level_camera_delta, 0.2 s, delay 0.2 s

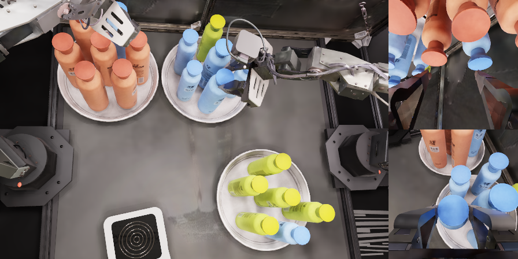R 182 635 287, -62 76 17, 26 -1 97, 43. L -56 586 381, 38 83 42, -73 -1 68, 65. Camera 846, 17 96 24, 99 -17 0

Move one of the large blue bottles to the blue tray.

R505503499500500500457 L500500500500500500501
